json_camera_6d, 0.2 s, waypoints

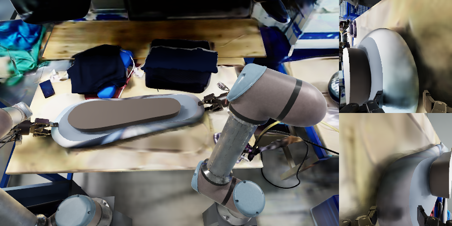R 179 -35 1141, -84 25 48, -54 -46 -71, 65. L -591 81 1081, 82 8 56, -50 56 66, 66. Camera 1004, -1 -52 -86
{"right": {"position": [0.179, -0.035, 1.141], "rotation": [-0.048, 0.853, -0.519, -0.539, -0.459, -0.706], "gripper": 0.065}, "left": {"position": [-0.591, 0.081, 1.081], "rotation": [0.260, 0.824, -0.503, -0.504, 0.561, 0.657], "gripper": 0.066}}

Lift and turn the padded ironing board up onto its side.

{"right": {"position": [0.177, -0.035, 1.140], "rotation": [-0.048, 0.853, -0.520, -0.539, -0.460, -0.705], "gripper": 0.056}, "left": {"position": [-0.588, 0.080, 1.080], "rotation": [0.260, 0.824, -0.504, -0.505, 0.561, 0.657], "gripper": 0.056}}
